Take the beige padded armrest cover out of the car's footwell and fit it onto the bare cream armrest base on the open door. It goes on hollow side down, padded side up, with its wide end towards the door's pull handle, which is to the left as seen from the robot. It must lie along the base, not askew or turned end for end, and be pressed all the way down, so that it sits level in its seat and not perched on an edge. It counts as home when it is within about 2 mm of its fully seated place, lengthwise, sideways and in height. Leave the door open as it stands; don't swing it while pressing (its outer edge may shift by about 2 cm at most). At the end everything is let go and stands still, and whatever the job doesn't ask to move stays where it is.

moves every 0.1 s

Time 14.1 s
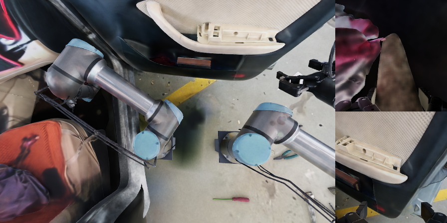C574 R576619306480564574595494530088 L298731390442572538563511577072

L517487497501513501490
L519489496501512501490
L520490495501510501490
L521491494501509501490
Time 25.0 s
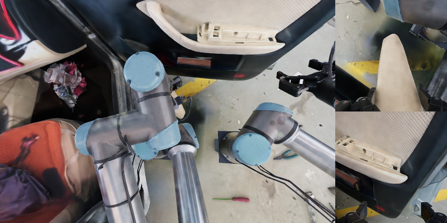C574 R576619306480564574595494530088 L474640298496598519411505455072

L525492520504493489490
L541486532506489481490
L558479543507486473490
L574471551507483466490
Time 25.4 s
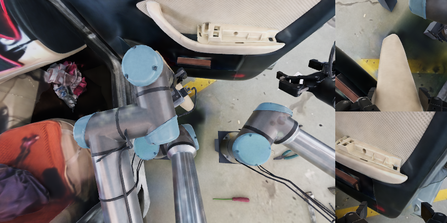C574 R576619306480564574595494530088 L483637305508597524416519449072

L587463556505482460490
L596455556502481455490
L601448553498482453490
L601443547495484452490
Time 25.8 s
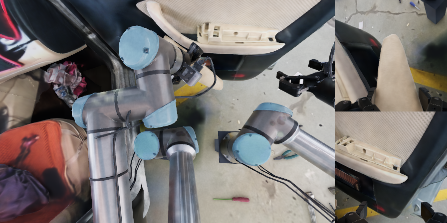C574 R576619306480564574595494530088 L504627319536588531437548439072

L597440540491487453490
L589441531489490456490
L578445523488493461490
L564454516489496468490
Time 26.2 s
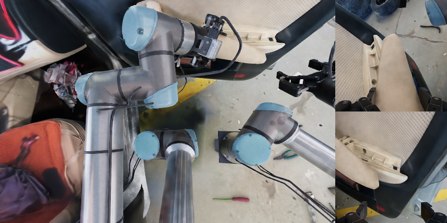C574 R576619306480564574595494530088 L526613328563571531464562430072

L546465510491498476490
L530477506493499484490
L517487503496499491490
L509494502498500495490
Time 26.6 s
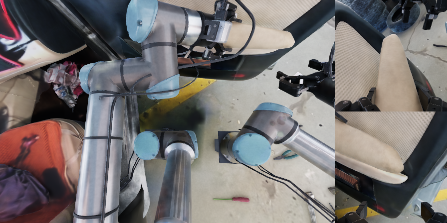C574 R576619306480564574595494530088 L535606330574562528475563426072

L504497501
hold
hold
hold
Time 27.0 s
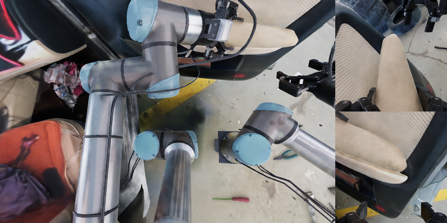C574 R576619306480564574595494530088 L536606330575560528476563426072

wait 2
L501503505
L503505510
L504507513
L505508515499500499490
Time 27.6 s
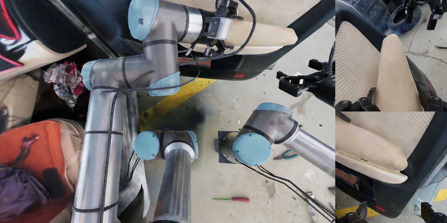C574 R576619306480564574595494530088 L536606332575560528476563426072

L505508515
L505508514
L505506511
L504506509
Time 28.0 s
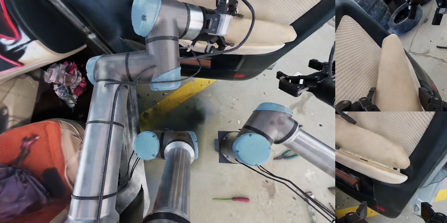C574 R576619306480564574595494530088 L537608336575560527477563426072

L503507508
L502507507
L502508507
L502508506
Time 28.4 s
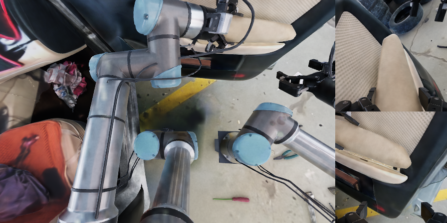C574 R576619306480564574595494530088 L538610338575560527477563426072

L502507505
L501507504
L501506504
L501506503
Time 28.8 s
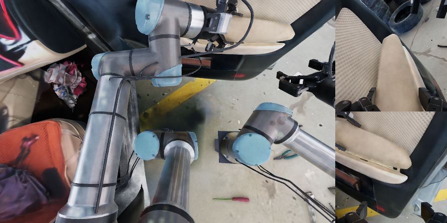C574 R576619306480564574595494530088 L538611339575560527477563426072

L501506503
L501505502
L501505502
L500504501
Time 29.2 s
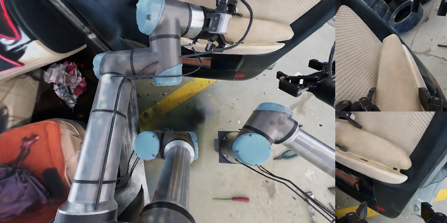C574 R576619306480564574595494530088 L538612340575560527477563426072

L500504501
L500505500
L500505500
L500505500
